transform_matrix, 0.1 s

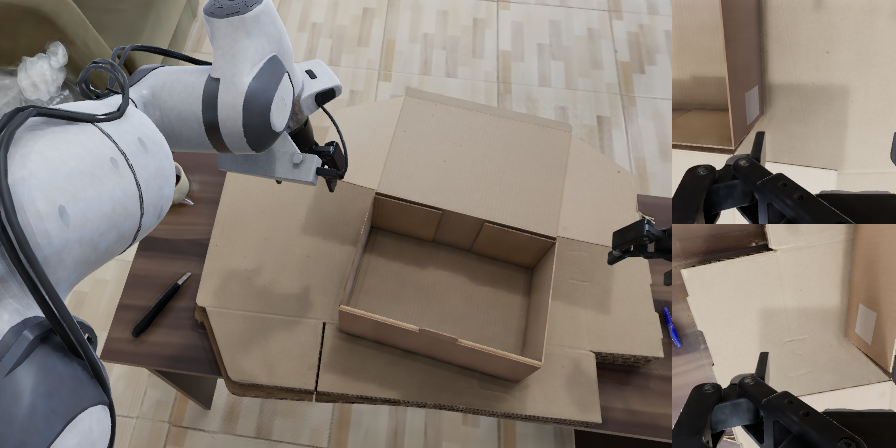R 423 -353 238, 3 19 -98, 15 97 19, 88. L 504 158 237, -4 -19 -98, 16 97 -19, 88. Camera 59 49 966, 46 6 -89, 14 -99 0
right matrix: -0.988 0.153 0.029 0.423 0.156 0.969 0.193 -0.353 0.001 0.195 -0.981 0.238; gripper: 0.088
left matrix: -0.987 0.159 -0.038 0.504 0.163 0.968 -0.191 0.158 0.006 -0.194 -0.981 0.237; gripper: 0.088

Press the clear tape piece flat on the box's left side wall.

done
